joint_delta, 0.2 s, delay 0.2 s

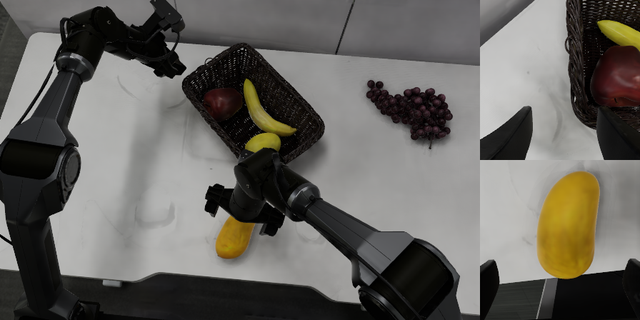R joints 52 113 -81 11 62 59, 222 17 103, -11 14 -98, -21 -97 -11, 93. L joints -4 127 -113 -29 63 53, 526 196 152, 30 -41 -86, -69 -71 10, 46. Camera 13 -12 937, 37 5 -93, 13 -99 0

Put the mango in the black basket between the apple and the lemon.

R512558551516397486501 L500500500500500500501
